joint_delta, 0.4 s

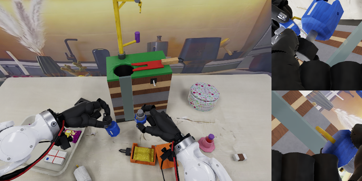R joints -110 -82 78 -104 -41 -21 0, 400 -14 179, 21 97 -12, -98 21 -3, 37, tips -36 -120 208, -22 -159 206, -30 -119 117, -5 -123 123, 0 -119 94. L joints 79 -20 -49 -119 -10 -2 1, 380 97 215, -9 -93 -36, 99 -4 -16, 24, tips -3 122 219, 1 151 207, -11 112 130, -3 124 111, 16 121 105. Camera 71 -10 673, 69 2 -72, -2 -100 -4

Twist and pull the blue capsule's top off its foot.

R500500500500500500500463m500500500l500500500 L675504545469704613693476t499500500i500500500
